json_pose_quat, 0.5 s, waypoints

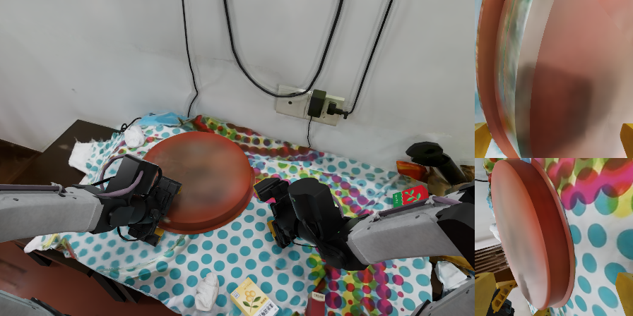R 293 -68 65, 66 51 -56, -44 -34 -83, 89. L 297 167 38, 49 -25 -83, 75 -37 55, 94. Camera -97 -6 674, 66 1 -75, 1 -100 0
{"right": {"position": [0.293, -0.068, 0.065], "rotation": [0.421, -0.793, 0.388, -0.207], "gripper": 0.089}, "left": {"position": [0.297, 0.167, 0.038], "rotation": [0.248, 0.813, 0.505, 0.149], "gripper": 0.094}}

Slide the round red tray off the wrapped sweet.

{"right": {"gripper": 0.090}, "left": {"position": [0.330, 0.121, 0.047], "rotation": [0.263, 0.800, 0.512, 0.172]}}
